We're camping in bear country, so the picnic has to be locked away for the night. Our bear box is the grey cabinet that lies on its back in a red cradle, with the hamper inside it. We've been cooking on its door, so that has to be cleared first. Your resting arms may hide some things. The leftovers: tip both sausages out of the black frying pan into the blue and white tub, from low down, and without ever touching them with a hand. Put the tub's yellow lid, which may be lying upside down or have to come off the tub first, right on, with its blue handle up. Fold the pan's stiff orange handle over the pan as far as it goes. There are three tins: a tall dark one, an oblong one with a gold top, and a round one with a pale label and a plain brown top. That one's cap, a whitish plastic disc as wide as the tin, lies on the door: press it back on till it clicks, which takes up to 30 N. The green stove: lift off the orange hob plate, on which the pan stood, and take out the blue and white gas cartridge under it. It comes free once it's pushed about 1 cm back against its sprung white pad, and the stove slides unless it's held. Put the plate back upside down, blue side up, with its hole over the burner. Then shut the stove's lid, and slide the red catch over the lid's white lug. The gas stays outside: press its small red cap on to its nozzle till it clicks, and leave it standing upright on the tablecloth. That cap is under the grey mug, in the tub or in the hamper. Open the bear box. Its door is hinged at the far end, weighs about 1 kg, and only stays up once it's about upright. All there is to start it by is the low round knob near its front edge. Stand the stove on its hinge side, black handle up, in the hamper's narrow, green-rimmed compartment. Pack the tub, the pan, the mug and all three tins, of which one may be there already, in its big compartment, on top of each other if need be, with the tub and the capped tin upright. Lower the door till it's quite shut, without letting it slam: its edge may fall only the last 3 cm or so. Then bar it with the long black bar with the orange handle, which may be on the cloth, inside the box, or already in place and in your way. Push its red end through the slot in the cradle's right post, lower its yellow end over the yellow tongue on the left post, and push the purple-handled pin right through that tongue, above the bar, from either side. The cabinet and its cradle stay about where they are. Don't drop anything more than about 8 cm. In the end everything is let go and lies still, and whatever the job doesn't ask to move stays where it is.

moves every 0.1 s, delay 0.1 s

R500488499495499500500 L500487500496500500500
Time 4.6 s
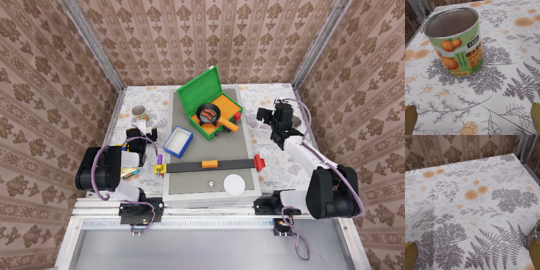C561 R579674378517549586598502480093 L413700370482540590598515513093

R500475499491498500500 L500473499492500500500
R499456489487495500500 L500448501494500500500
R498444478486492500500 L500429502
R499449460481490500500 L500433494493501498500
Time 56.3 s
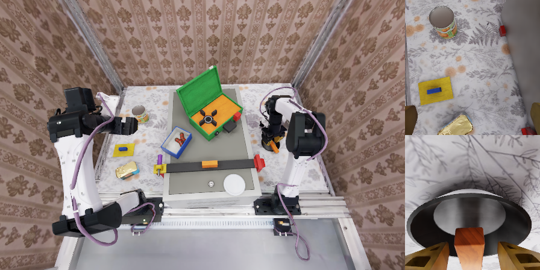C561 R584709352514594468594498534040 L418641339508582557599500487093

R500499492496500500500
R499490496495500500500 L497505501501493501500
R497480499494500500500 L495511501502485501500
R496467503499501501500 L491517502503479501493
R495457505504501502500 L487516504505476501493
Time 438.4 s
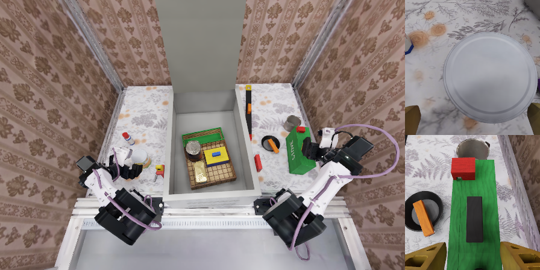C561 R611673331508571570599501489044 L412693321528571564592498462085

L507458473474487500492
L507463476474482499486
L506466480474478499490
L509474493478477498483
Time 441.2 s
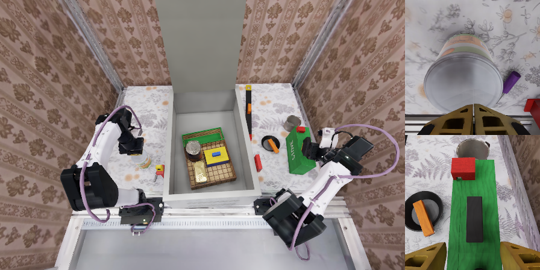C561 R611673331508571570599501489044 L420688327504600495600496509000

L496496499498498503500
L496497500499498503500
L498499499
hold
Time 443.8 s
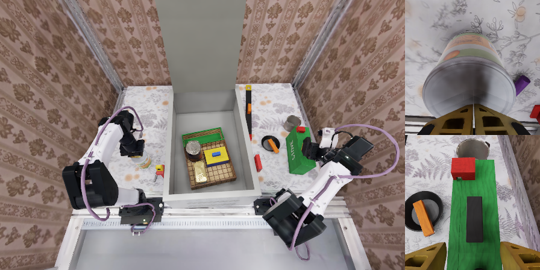C561 R611673331508571570599501489044 L419692326501600493599500511000

L498506502
L498505502
L498505500
L498505500
L498505500
L498505500
L498505500
L498505500
L498505500
L498505500
L498505500
L498508500
L498510501
L498515501
L498519501
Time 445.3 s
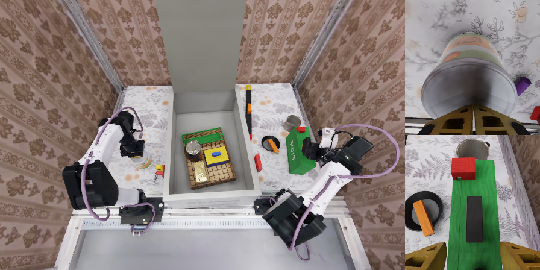C561 R611673331508571570599501489044 L419693326501600493599499512000

L498519501
L498520501
L498522501
L498524502
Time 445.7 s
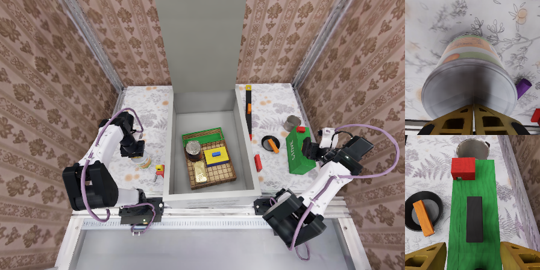C561 R611673331508571570599501489044 L419693326501600495599499512000

L498524502
L498527502
L498528502
L498527503
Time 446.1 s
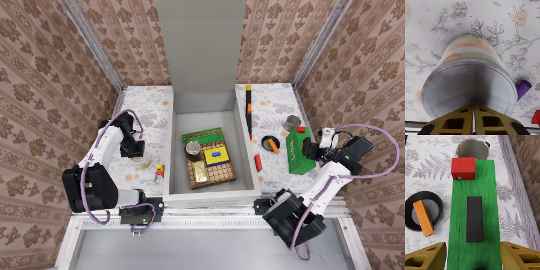C561 R611673331508571570599501489044 L419693326501600497599499512000

L498527502
L498527502
L498527502
L498527502
L498527502
L498527502
L498527502
L498527502
L498527502
L498527502
L498527503
L498527502
L498527502
L498527502
L498527502
L498527502
L500500500500500500500
hold
L500503499
L500505499
L499496499497502499500
L499488499495503499500
L497479500499509497514
L496471499504515496508
L496474494508520494511
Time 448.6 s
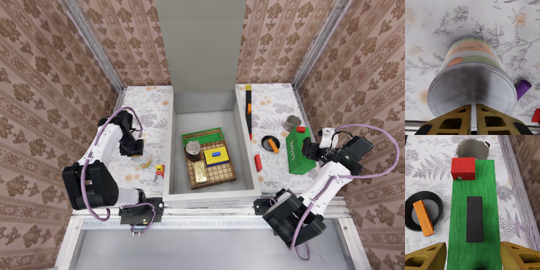C561 R611673331508571570599501489044 L417692327501600496600499509006

L499479492510524493505
L502482492512526492513
L505487492512528491509
L506491492512529491513
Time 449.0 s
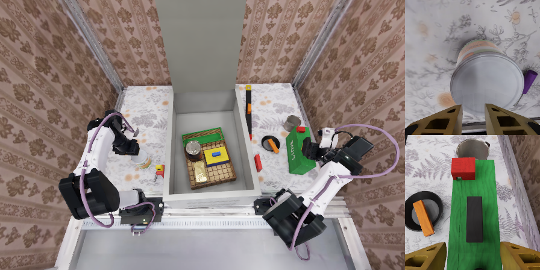C561 R611673331508571570599501489044 L414687326504600505600496492020

L506492495514529491509
L507491498516529491514
L507491500517529491510
L508492503518530492515
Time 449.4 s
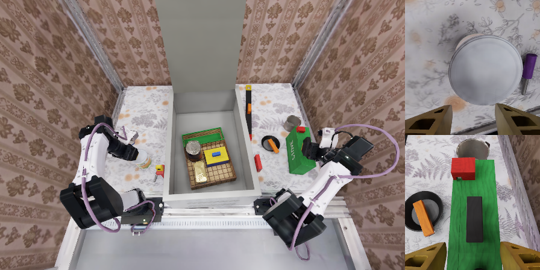C561 R611673331508571570599501489044 L412686323513598511595491470037

L509493504519530492510
L510495505519530492516
L510495506520529493512
L511496507520529493539
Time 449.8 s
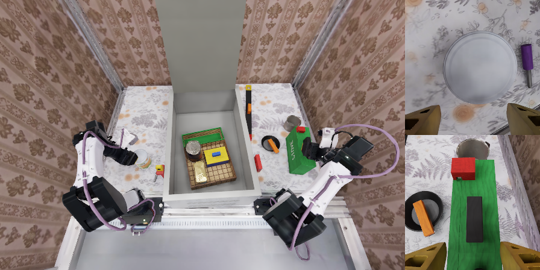C561 R611673331508571570599501489044 L412687323523596518585489448057

L513497507520529493533
L513497507520528492517
L513499507519527492500
L512500507516523492500
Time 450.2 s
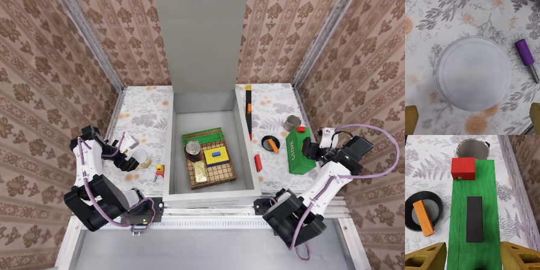C561 R611673331508571570599501489044 L413688323533591524570494428092

L513500507513519492500
L511497507511513494500
L510495506509509495500
L509494505507505495500
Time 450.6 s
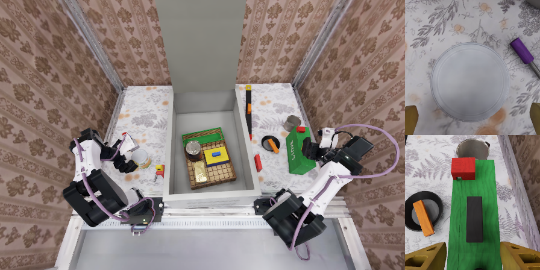C561 R611673331508571570599501489044 L414690323540588525557498418092

L508494504505504495500
L508495503505503495500
L507495503504502495500
L506495503504502496500
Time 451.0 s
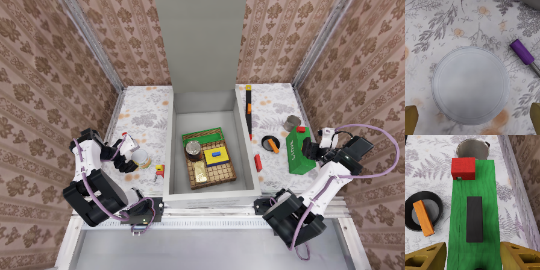C561 R611673331508571570599501489044 L414690324541587526555499416092

L505496501502501497500
L504498500
L502499499
L501499499
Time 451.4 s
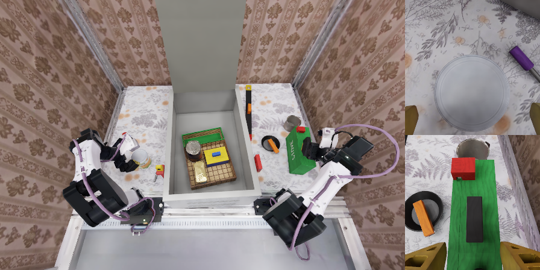C561 R611673331508571570599501489044 L416689325544585529554501416092

hold
hold
hold
hold
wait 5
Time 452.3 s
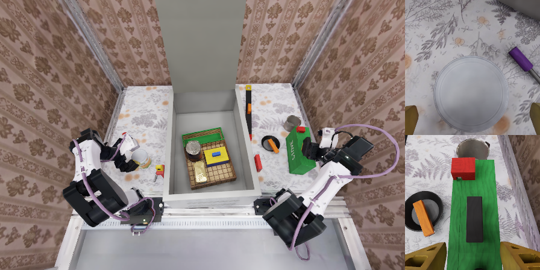C561 R611673331508571570599501489044 L416689325544585528554500416092

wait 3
L501502501502500501500
L502503502503499501500
L503510503
L504516505
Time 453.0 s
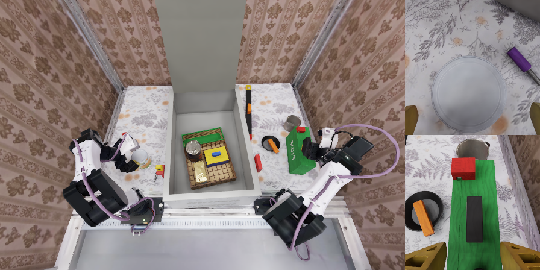C561 R611673331508571570599501489044 L416689324545585528554499416092

L503518508504499502500
L502516511505500502500
L500512511505499503500
L501514509503499502500
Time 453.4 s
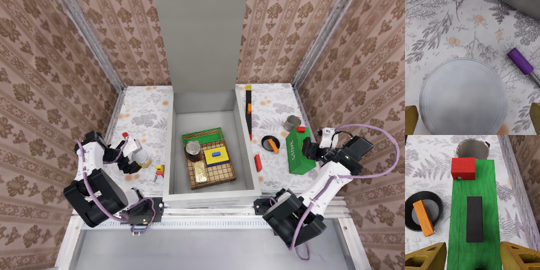C561 R611673331508571570599501489044 L418693324545585528554499416092

L501512508
L501513508
L500511507
L500512507
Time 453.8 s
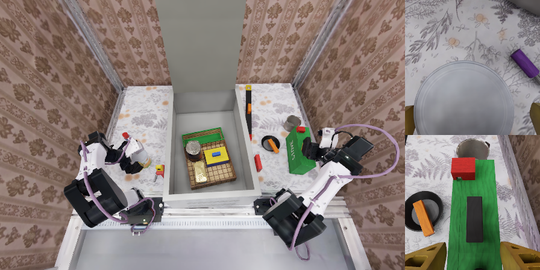C561 R611673331508571570599501489044 L419696325545585528554499416092

L500513507501500501500
L499511507
L499509507
L498506506
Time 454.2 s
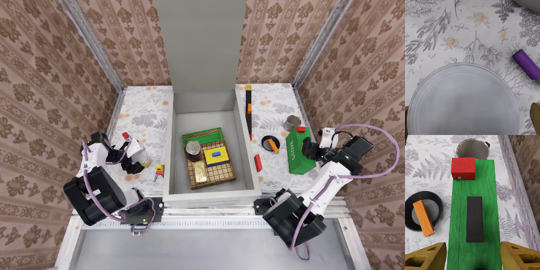C561 R611673331508571570599501489044 L419698326546585528554498416092

L498506506
L498505505
L499505505
L499505504
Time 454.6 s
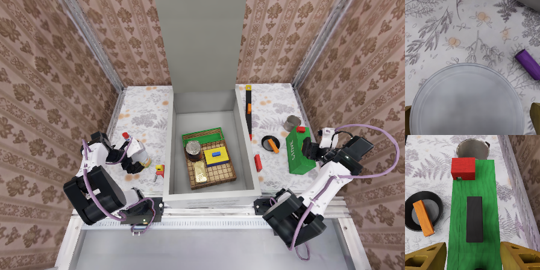C561 R611673331508571570599501489044 L419698326545585528554499416092

L499503503
L499502502
hold
hold
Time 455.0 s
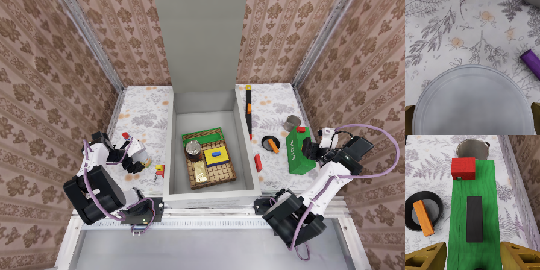C561 R611673331508571570599501489044 L419699327544585530554501416092

hold
hold
L500500499500500500460
L500500499500500500460
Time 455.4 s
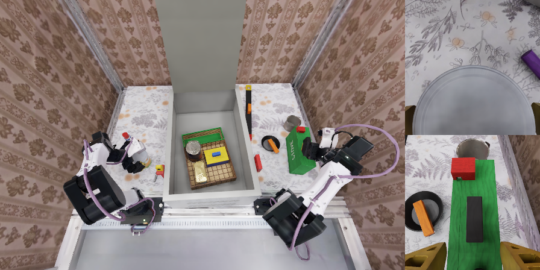C561 R611673331508571570599501489044 L419699327544585530554501416084

L500500499500500500460
L500500499500500500460
L500500499500500500460
L500491499498499499490
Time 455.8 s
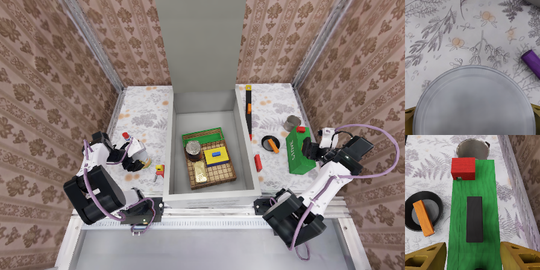C561 R611673331508571570599501489044 L419699327544585530554501416076

L501482498496499498490
L505462500499498499490
L509443502502498501490
L515426505507498502490
L519418504511498503490
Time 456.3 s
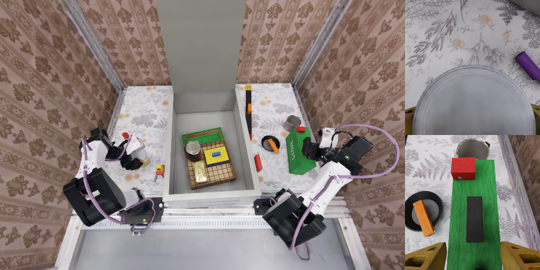C561 R611673331508571570599501489044 L419692328542586528555501416076

L521417501510497503490
L522420499509497502490
L522422498508495503490
L522422498509494503490
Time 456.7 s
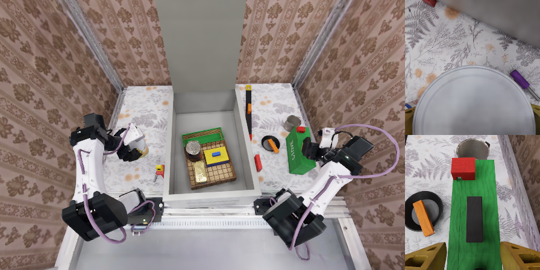C561 R611673331508571570599501489044 L424670330536586537554513417076

L527424497510493503490
L530425496510491503490
L538432494509490501490
L542437493509489499490
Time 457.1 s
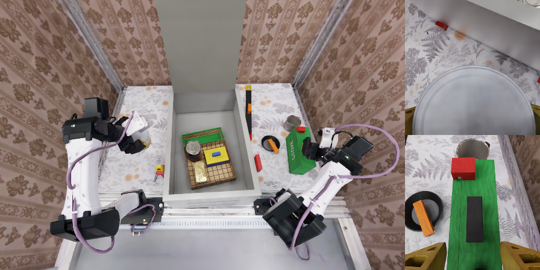C561 R611673331508571570599501489044 L435650330532585541553520418076

L540452494506489497490
L535463497505488496490
L530471503504487496490
L532474504504487495490
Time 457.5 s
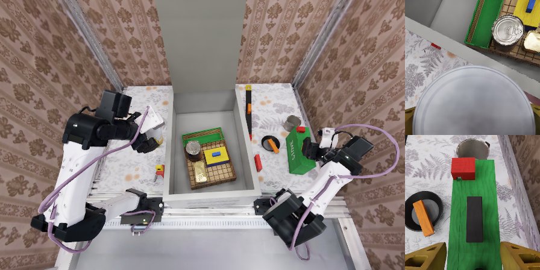C561 R611673331508571570599501489044 L451639325532586541552520417076

L534473505506488493490
L536473505507489492490
L537476505506490490490
L539478506506490489490
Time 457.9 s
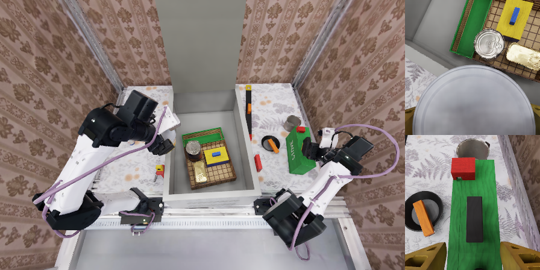C561 R611673331508571570599501489044 L464639322531588537554516417076

L540479507506490489490
L543481507507491487490
L546482509508491486490
L547484509509491485490
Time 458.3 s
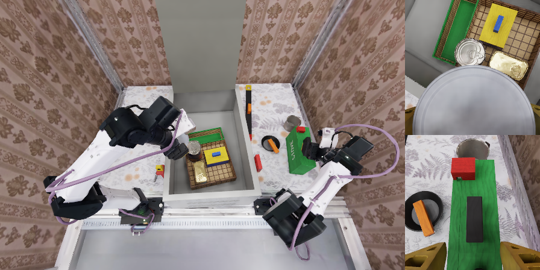C561 R611673331508571570599501489044 L475642318530590533556511418076

L548490510508491485490
L548497510507492485490
L547502510507492485490
L546505510507492486490
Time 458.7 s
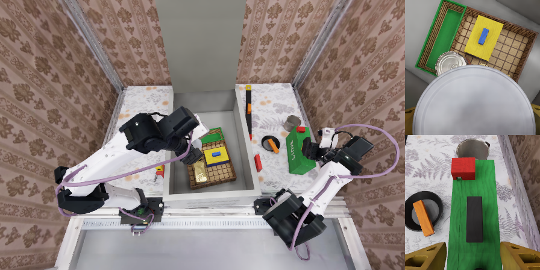C561 R611673331508571570599501489044 L487646315532589532559508420076

L546506509507492485490
L546506510507492484490
L545508509507493484490
L545509509507493484490
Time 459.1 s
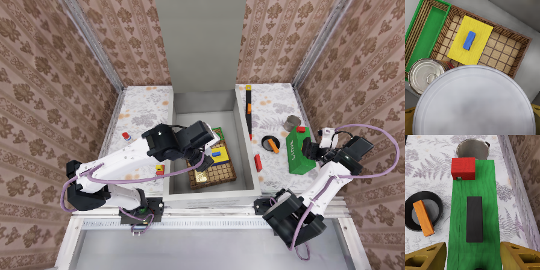C561 R611673331508571570599501489044 L496657312532590530561505421076

L545509509507493484490
L546509509507493485490
L546508509507494485490
L545506509507494485490
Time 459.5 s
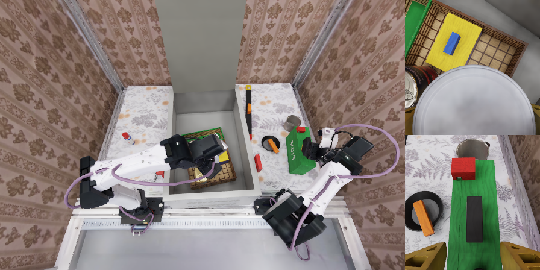C561 R611673331508571570599501489044 L503669310532590530563503423076

L538498510507495485490
L533495512507495486490
L529493513507496487490
L527495513507496488490
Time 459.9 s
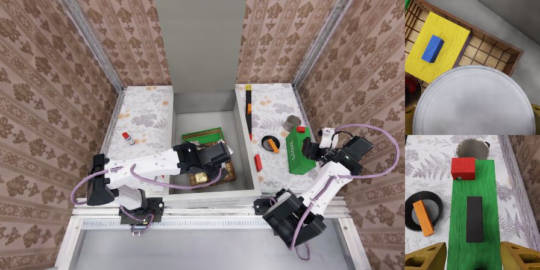C561 R611673331508571570599501489044 L509677308533590529565501424076

L525495512507497489490
L524493511507497489490
L523487512508497489490
L522485513508497489490
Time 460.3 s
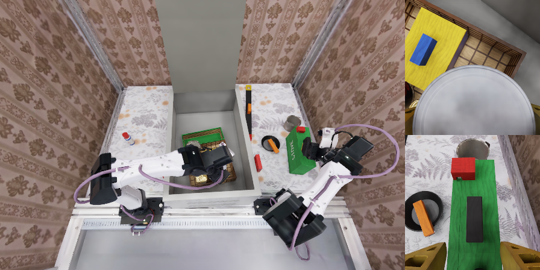C561 R611673331508571570599501489044 L511682308533590529565500424076

L521486513508497489490
L519488513507497490490
L518490513507497491490
L519489513507497491490
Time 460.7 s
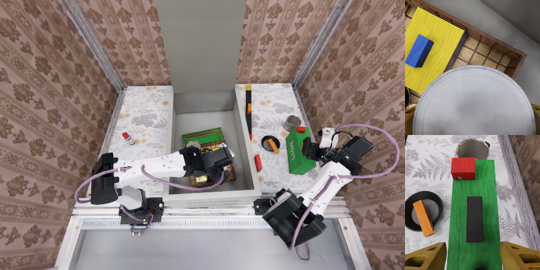C561 R611673331508571570599501489044 L511683308533590529565500424076

L519487513507497490490
L518487512507497491490
L517487512507498491490
L517487512507498491490
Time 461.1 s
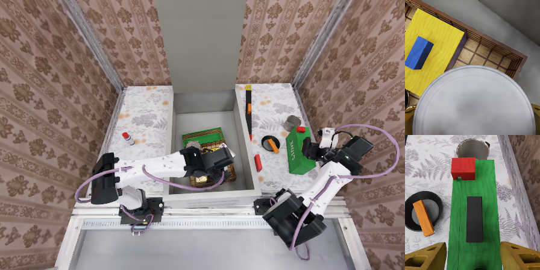C561 R611673331508571570599501489044 L512684308534589530566500425076

L517487511507498491490
L516487511506498492490
L515487510506498492490
L513487508505498493490
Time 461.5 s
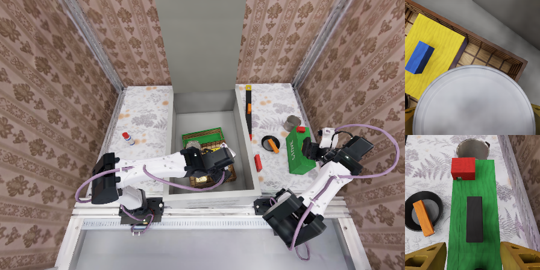C561 R611673331508571570599501489044 L513684309535588532566501425076

L511488506504499494490
L508490504502499495490
L505492502501500497490
L503493501
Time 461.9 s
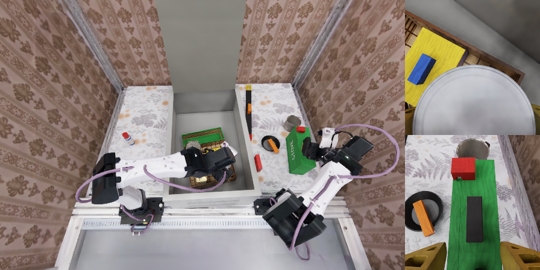C561 R611673331508571570599501489044 L515682311538586535567501426076

L502494501
L502494501
L502495501
L502495501
L501496500
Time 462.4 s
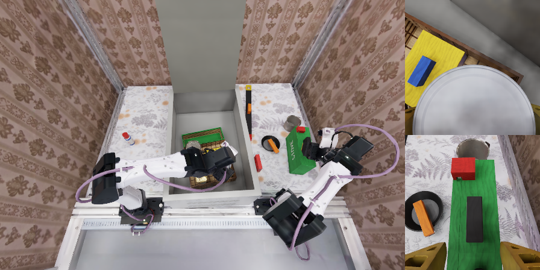C561 R611673331508571570599501489044 L516682311539585535567500426076

L500498500
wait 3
L498502500
L498504500500500499490
L498508500
L499512499
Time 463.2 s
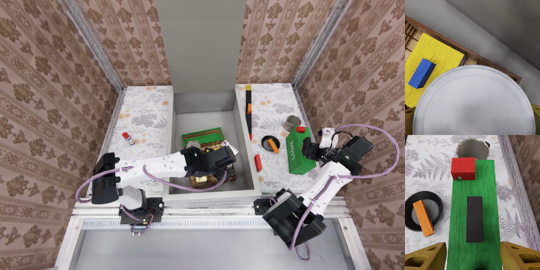C561 R611673331508571570599501489044 L517681311540585536567500426076

L498517499
L496521499
L496524499
L497525499
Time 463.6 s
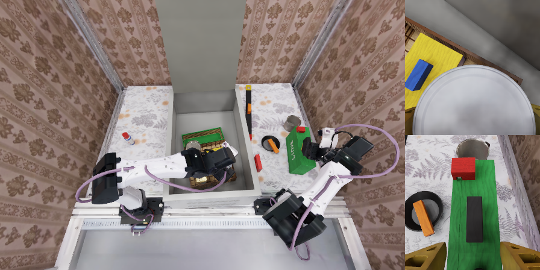C561 R611673331508571570599501489044 L517683311541584536567499426076

L498526499
L499525500
L498524500
L498523499
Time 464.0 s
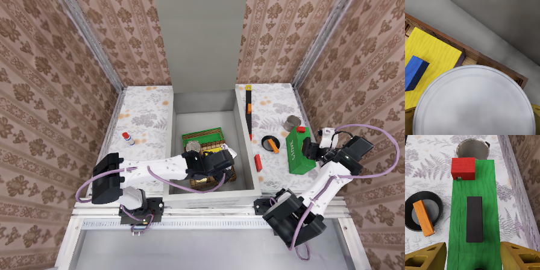C561 R611673331508571570599501489044 L517687311541584536567499426076

L498523499
L497524499
L497522499499500503490
L496522499499500503490
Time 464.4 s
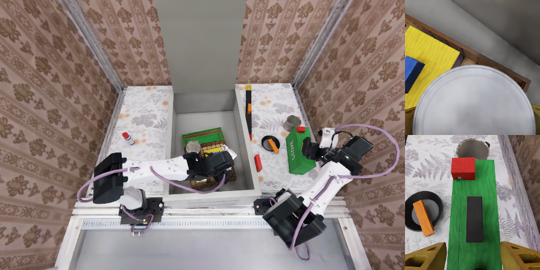C561 R611673331508571570599501489044 L517690311542583536567499426076

L496522499499500503490
L495520499499500503490
L495518498499500503490
L494517498499500503490
